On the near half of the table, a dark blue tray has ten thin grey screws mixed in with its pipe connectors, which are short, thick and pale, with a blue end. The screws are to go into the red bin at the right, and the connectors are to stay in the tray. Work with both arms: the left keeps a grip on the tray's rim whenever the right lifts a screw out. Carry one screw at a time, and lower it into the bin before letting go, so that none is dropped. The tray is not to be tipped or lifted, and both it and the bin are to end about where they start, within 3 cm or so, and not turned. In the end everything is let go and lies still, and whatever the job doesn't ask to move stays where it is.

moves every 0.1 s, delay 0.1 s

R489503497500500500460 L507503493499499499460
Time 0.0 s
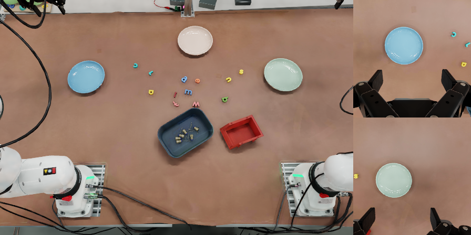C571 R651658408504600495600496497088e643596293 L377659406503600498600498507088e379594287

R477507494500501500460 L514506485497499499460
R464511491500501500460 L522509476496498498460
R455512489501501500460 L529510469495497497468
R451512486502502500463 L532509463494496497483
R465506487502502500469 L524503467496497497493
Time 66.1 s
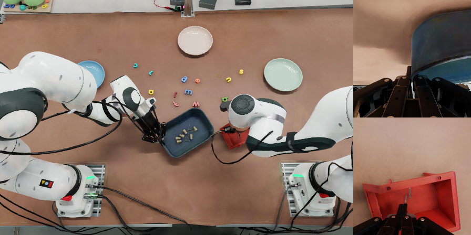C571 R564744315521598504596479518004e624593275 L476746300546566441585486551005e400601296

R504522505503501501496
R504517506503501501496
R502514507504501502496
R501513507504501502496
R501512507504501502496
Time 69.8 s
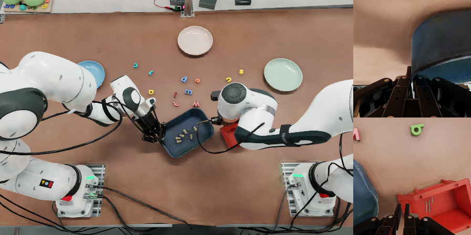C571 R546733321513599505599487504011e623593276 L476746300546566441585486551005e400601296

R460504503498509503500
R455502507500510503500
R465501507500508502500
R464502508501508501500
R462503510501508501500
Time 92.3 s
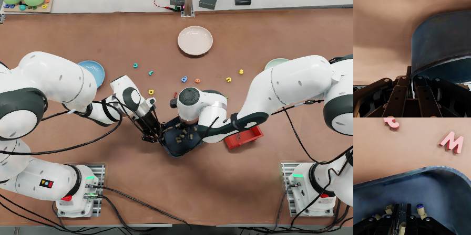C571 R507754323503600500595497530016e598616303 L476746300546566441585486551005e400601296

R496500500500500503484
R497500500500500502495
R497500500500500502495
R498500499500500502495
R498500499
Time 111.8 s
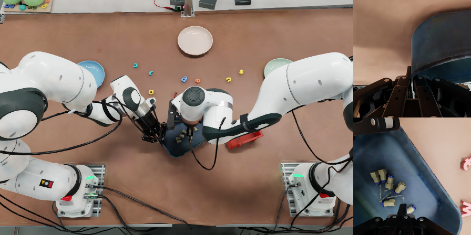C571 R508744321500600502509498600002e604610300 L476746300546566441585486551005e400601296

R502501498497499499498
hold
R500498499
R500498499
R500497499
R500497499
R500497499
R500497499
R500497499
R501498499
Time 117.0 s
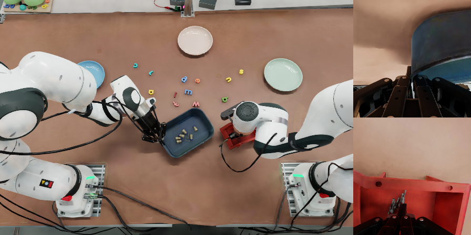C571 R570753314521598505587479544002e622594281 L476746300546566441585486551005e400601296

R501505503
R501504503
R502503503
R502503503
R502503503
R502503503
R502503503
R502503503
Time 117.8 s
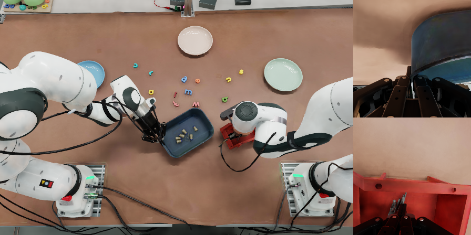C571 R570754314521598505588479544002e621595282 L476746300546566441585486551005e400601296

R502503502
R503503501
R503502500
R502501499
R502500499
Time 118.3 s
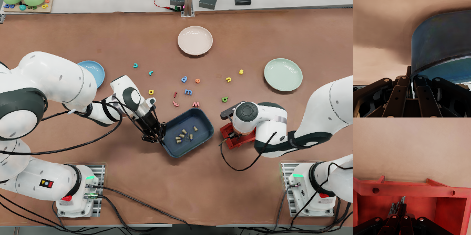C571 R570755315520598506588479543002e621595283 L476746300546566441585486551005e400601296

R502499499
R502499499
R502499499
R502499499
R502499499
R502499499
R502499499
R502499499501500500515
R502499499501500500515
R502498499501500500515
R501498499
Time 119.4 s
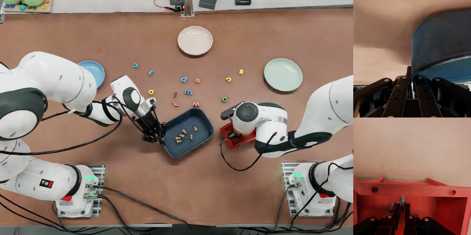C571 R570755315520598506588479543015e621595283 L476746300546566441585486551005e400601296

R501485500
R501473500
R497451500
R495432500
R483436501502501500492
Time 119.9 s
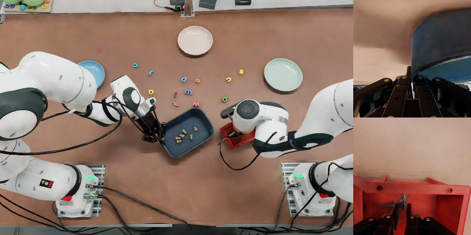C571 R569750315519598504589481542016e623594279 L476746300546566441585486551005e400601296

R470447501502503502492
R459464497500505504492
R466480492497504503500
R462491491495506503500
R457496491494508503500
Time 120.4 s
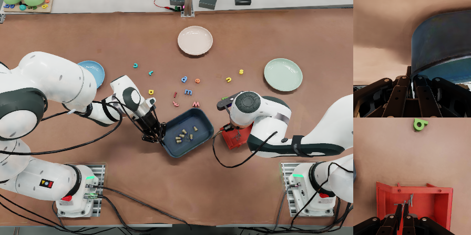C571 R560735319515598510591482538008e627591267 L476746300546566441585486551005e400601296

R448499490494509503500
R454501490493507502500
R453502491494506502500
R451502494495506502500
R447500495496507502500
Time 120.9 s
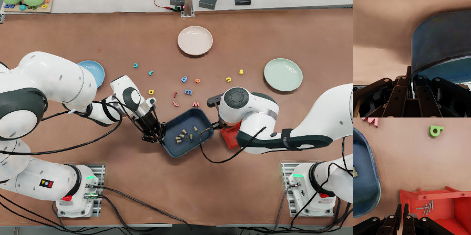C571 R546734318510599506595489529008e623593275 L476746300546566441585486551005e400601296

R456500495496505501500
R455500495496505501500
R453500497496505501500
R448500498497506502500
R457500497497505501500
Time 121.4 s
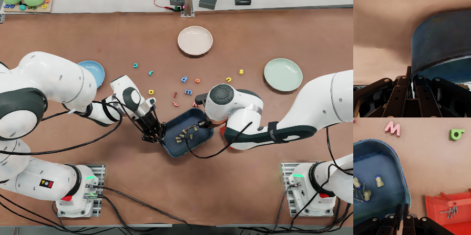C571 R531734319505600503597495522008e617597283 L476746300546566441585486551005e400601296

R457505497497505501500
R460508499497505501500
R460510499498506501500
R464509499498505501500
R470512498498503500500
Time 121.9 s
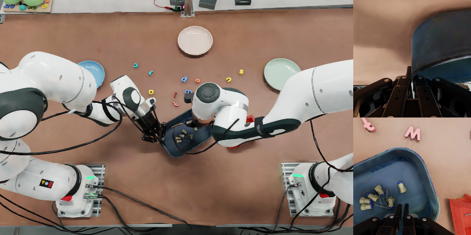C571 R517736319501600502599499514008e611601291 L476746300546566441585486551005e400601296

R476513498
R481513499
R483512498499501500500
R484510498
R486508498
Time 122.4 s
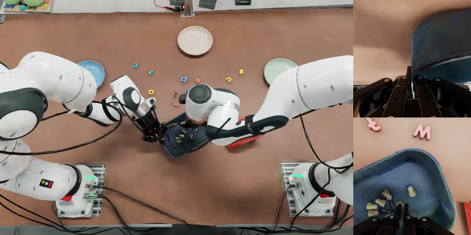C571 R512741319500600500599500512008e607605295 L476746300546566441585486551005e400601296

R488507498
R489508498
R490507497
R490505497
R490503497
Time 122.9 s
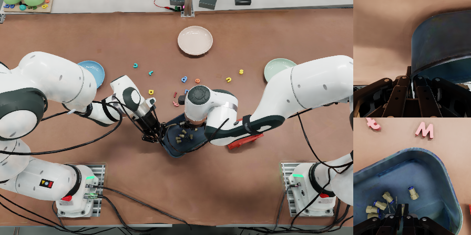C571 R511744319500600500599500511008e605607297 L476746300546566441585486551005e400601296

R490501498
R490500498
R490500498
R492500497
R495501498
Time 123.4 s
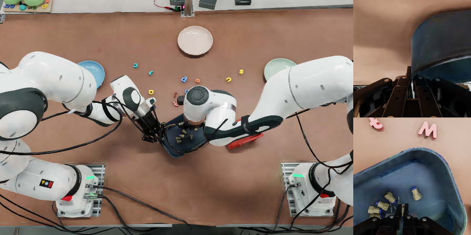C571 R510744319499600500599501511008e604608297 L476746300546566441585486551005e400601296

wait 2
R503499501
R503499500
R503499500
R503499500
R503499500
R503499500
R503499500
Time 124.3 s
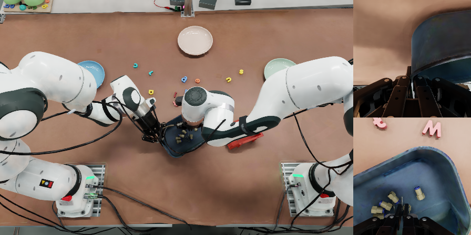C571 R508745319499600500599501511008e603608297 L476746300546566441585486551005e400601296

R502499500
hold
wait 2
R500505500
R500510501
R501519501
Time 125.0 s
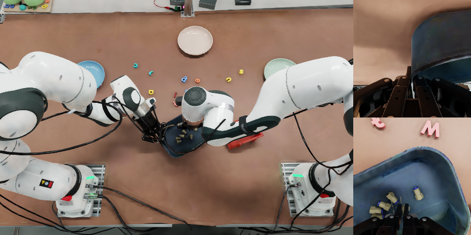C571 R509745319500600500599500512008e603609297 L476746300546566441585486551005e400601296

R501525501500499500500
R499522500
R495521499
R494519499
R493514500
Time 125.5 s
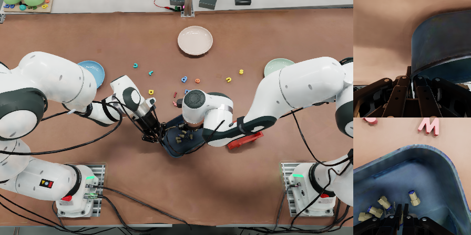C571 R511751319503600500599497513008e601611299 L476746300546566441585486551005e400601296

R494512499
R495510499
R495508499500501503500
R495507500
R495506500
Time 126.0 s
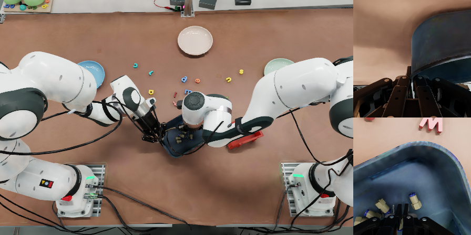C571 R511755319503600500599497513008e599613300 L476746300546566441585486551005e400601296

R495505499
R494504499
R492503498
R490503498
R488503498
R487503499
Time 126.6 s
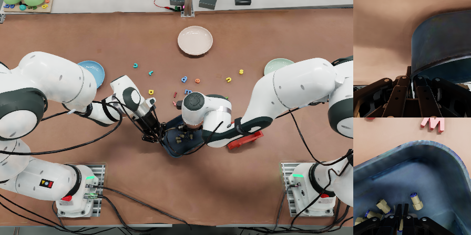C571 R510755319502600500599498513008e599613301 L476746300546566441585486551005e400601296

R488504499
R490504500
R493504500
R495504500
R497503500
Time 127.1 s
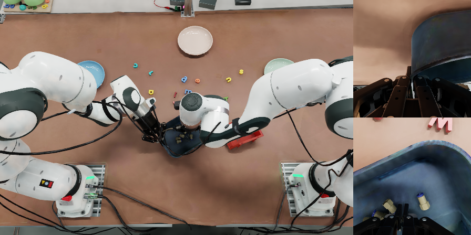C571 R507755319501600500599499513008e598614301 L476746300546566441585486551005e400601296

R497503500
R497502500
R497502500
R497502500
R497502499
R497502499
R497501499
R498501500
R498500500
hold
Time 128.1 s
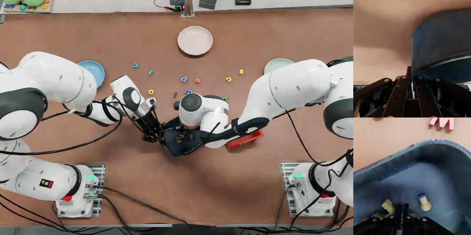C571 R507756319501600500599499512008e597615301 L476746300546566441585486551005e400601296

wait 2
R498502500
R498503500
R499505500
R499505500
R499505500
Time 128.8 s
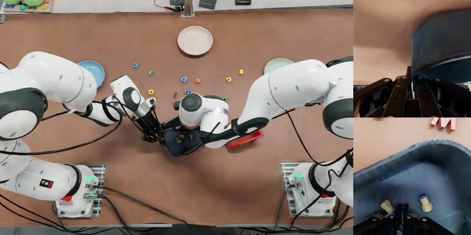C571 R507757319500600500599500512008e597615301 L476746300546566441585486551005e400601296

R500504500
R500504500
R500503500
R500502500
hold
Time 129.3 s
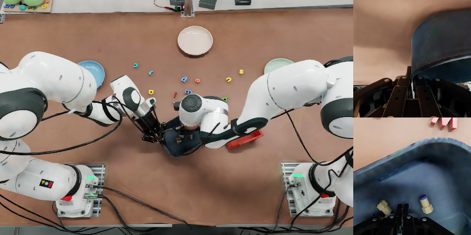C571 R507758319500600500599500512008e596616301 L476746300546566441585486551005e400601296

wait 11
R501502500500500500491
R501502500500500500491
R501502500500500500492
R503501500
R503501500
R503501500
R503495500
R503489500
R503476500
R503463500
R503451500
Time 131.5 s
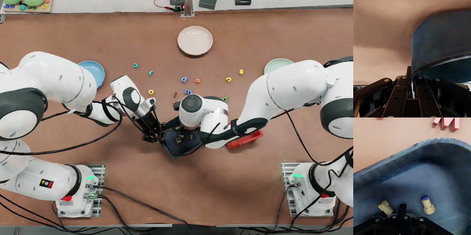C571 R506758319499600501599501512002e597615301 L476746300546566441585486551005e400601296

R504440499
R505445497
R507455495
R506472495497499499498
R506485494496499499498
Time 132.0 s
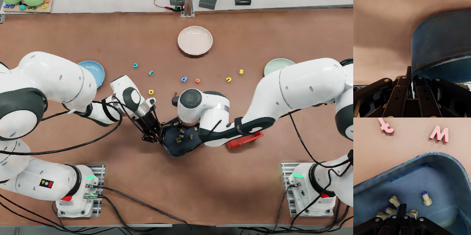C571 R504746321499600503599501511002e600611298 L476746300546566441585486551005e400601296

R504492494496499499498
R503495495496499499498
R501497495496499499498
R500496496496499499498
R499494497497499499498
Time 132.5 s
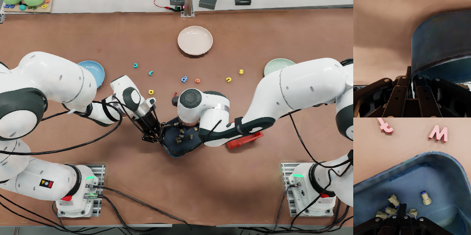C571 R505746320500600503599500511002e600611298 L476746300546566441585486551005e400601296

R498491498497499500498
R498489499497499500498
R498488499
R498489499497499500498
R499489498497498500498
R499489498497498500498
R499489498497499500498
R499489498
R499489498
R499489498
R499489498
R500490498
R501491498
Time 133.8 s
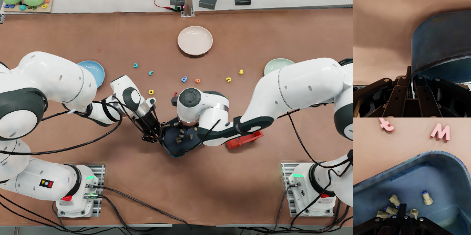C571 R504746320500600501599500511002e600611298 L476746300546566441585486551005e400601296

R502493498
R502494497
R503496497
R503496497
R503496498
R503496498
R503496498
R503496498
R503496498
R503496498
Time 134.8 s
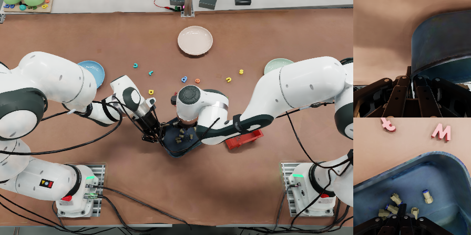C571 R504745320500600499599500512002e600611298 L476746300546566441585486551005e400601296

R503497499
R503498499
R503499499
R503500499
R503501499
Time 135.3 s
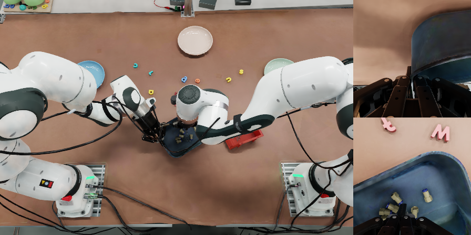C571 R504744320500600500599500512002e601611298 L476746300546566441585486551005e400601296

R503501499
R502501499
hold
hold
hold
hold
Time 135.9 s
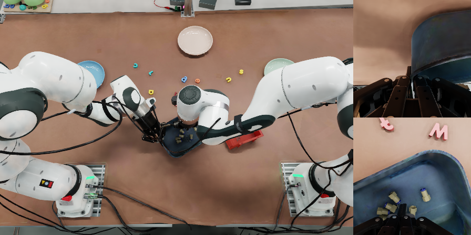C571 R505744319501600499599500512002e601610298 L476746300546566441585486551005e400601296

R502490500501499499498
R505480500501499497498
R522470499502499495498
R538464498502498493498
R549469498503498493498
R555477498503499494498
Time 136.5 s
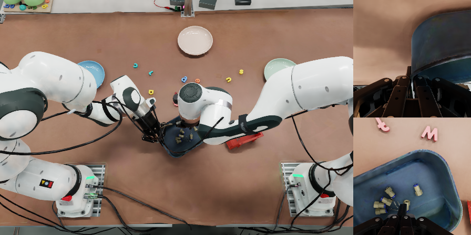C571 R510737319505600500599495513002e605606294 L476746300546566441585486551005e400601296

R556485497503499495498
R543492497502499496498
R541495497502499497498
R540496497501499497498
R543497497
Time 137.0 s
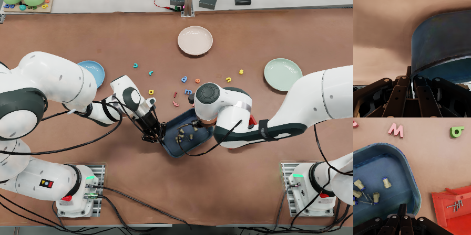C571 R528733318511599502598489515002e614598285 L476746300546566441585486551005e400601296

R534496499
R535495500503499499498
R536495500503499499498
R540495498503499498498
R531495499503499499498
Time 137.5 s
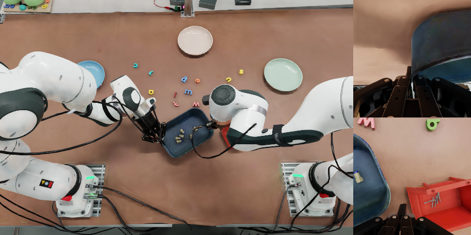C571 R544733317516599502598484515002e621594277 L476746300546566441585486551005e400601296

R532497500503499499498
R534499500503498499498
R537502501503498499498
R533513502503499500498
R528523503
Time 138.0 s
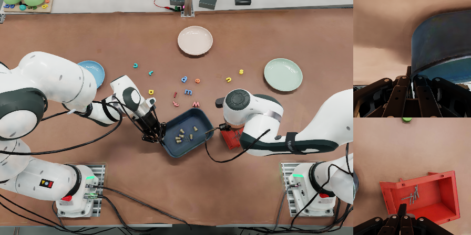C571 R559734315521598504596479516002e626592270 L476746300546566441585486551005e400601296

R518524503
R509527505
R501527508502498500498
R495528508
R491526507
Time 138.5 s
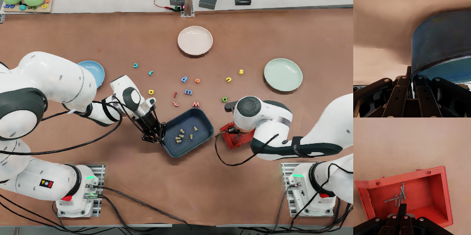C571 R568742314521598505596479516002e626592270 L476746300546566441585486551005e400601296

R489525506
R489522507
R488519508
R487517508
R486516509
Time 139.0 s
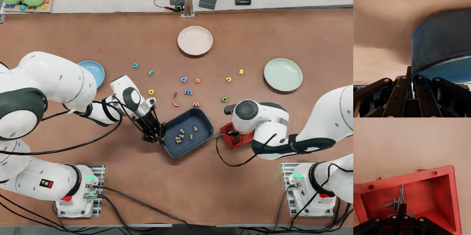C571 R569749314521598505596478516002e623593277 L476746300546566441585486551005e400601296

R486512509
R485512509
R485513509
R485512509
R485510508
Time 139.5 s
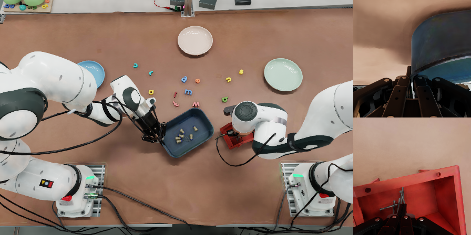C571 R569752314521598505596478516002e622594280 L476746300546566441585486551005e400601296

R485508508
R485507508
R485506509
R485506509
R485506509
R486506508
R486506508
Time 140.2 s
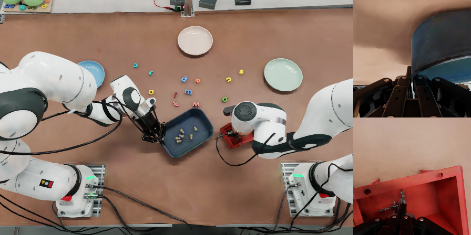C571 R569753314521598505596478516002e621595281 L476746300546566441585486551005e400601296

R488506506
R489506505
R490505504
R492504503
R493503502
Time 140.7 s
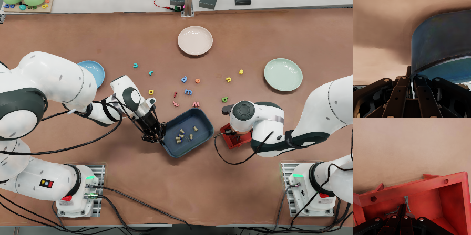C571 R567754315521598505596479515002e620596283 L476746300546566441585486551005e400601296

R494502502
R494502502
R495502502
R495502501
R496502500
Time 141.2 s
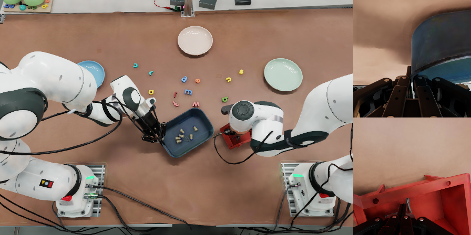C571 R567754316521598505596479516002e620596284 L476746300546566441585486551005e400601296

R496501500
R496501500
R496501500
R496501500
R496501500
R496501500
R497501500
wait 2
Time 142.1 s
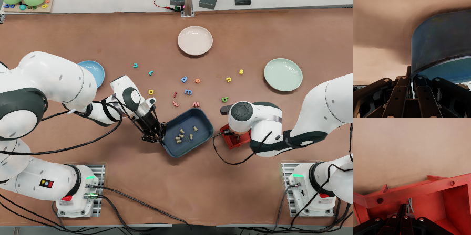C571 R566754315520598506596479516002e619596284 L476746300546566441585486551005e400601296

hold
hold
hold
R500500500500500500515
R500500500500500500515
R500499500500500500515
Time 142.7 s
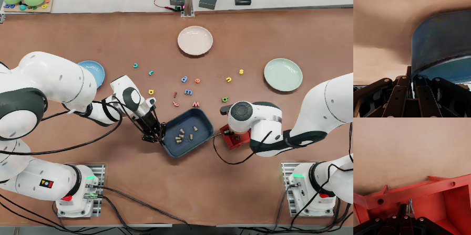C571 R566754316520598506596479516008e619596285 L476746300546566441585486551005e400601296

hold
R500488500
R501476500
R500459499
R501443498
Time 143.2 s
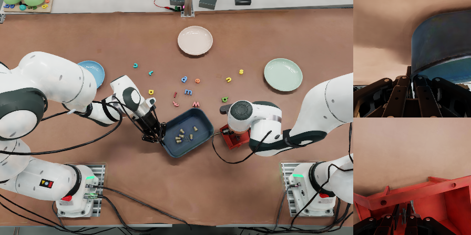C571 R564753316520598505597480515016e620596283 L476746300546566441585486551005e400601296

R498441497501496499492
R494445496501493500492
R488459492500486501492
R483472490497480501500
R476484488495476501500
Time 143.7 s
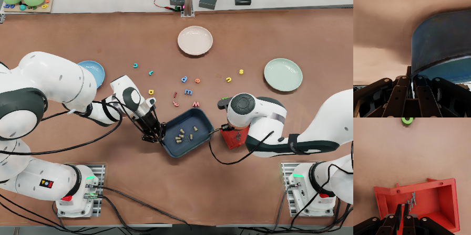C571 R559737317518598509595481523009e625592271 L476746300546566441585486551005e400601296

R471491487494475500500
R466495487493475500500
R462498487493474500500
R461501489492474500500
R461502491493473500500
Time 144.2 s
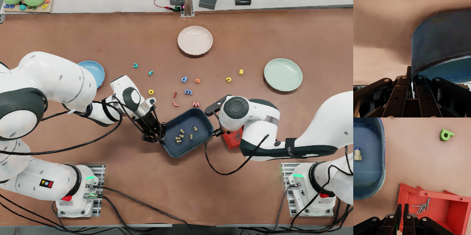C571 R547734314512599510584484553009e624592271 L476746300546566441585486551005e400601296

R461502493494472500500
R460502493494472500500
R459501493494472500500
R458500492495472500500
R459500493495472500500
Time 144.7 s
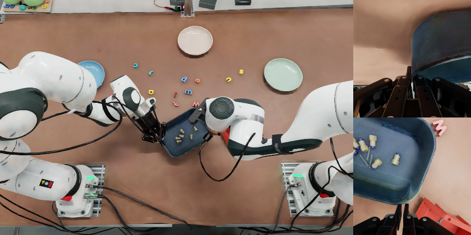C571 R532734312507599508562489578009e618595279 L476746300546566441585486551005e400601296

R459500492495472500500
R458500492495472500500
R456500492495472500500
R458503493495472499500
R459505493495473499500
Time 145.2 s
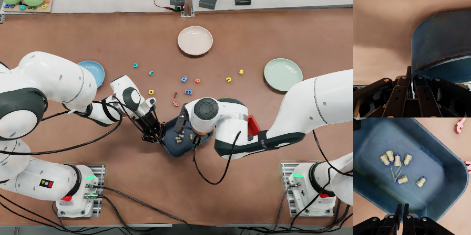C571 R516735310502600506532494595009e611600287 L476746300546566441585486551005e400601296

R472504494495480499500
R476506495495480500500
R480506496496479500500
R484504496497482500500
R487505496497488499500
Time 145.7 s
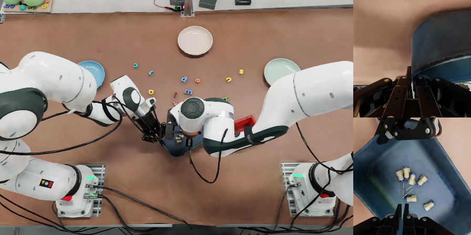C571 R506738309500600502507498600009e605606294 L476746300546566441585486551005e400601296

R490506496498492499500
R491506496498495499500
R493506497499496499500
R493505498499496499500
R495502499499497499500
